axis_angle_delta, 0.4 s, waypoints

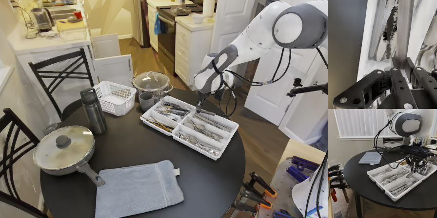R 597 -209 85, 9 3 -100, -28 96 1, 15. Camera 198 559 785, 51 -58 -63, -76 -65 -1

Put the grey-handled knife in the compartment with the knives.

position: -8.7 -2.0 1.1; rotation: -0.05 0.19 -0.98 9.3; gripper: 0.0
